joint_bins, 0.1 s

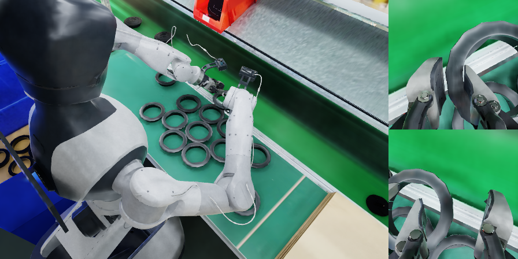R joints -35 -61 43 -87 -33 21 61, 617 -87 129, 67 38 -63, 37 -92 -15, 47. L joints 168 72 -140 -77 -42 9 -4, 615 19 89, 62 -46 -63, -47 -87 18, 19. Camera -98 -505 938, 43 43 -80, 71 -71 0

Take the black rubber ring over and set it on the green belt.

128 128 128 128 128 128 128 92 127 129 130 129 126 127 129 0
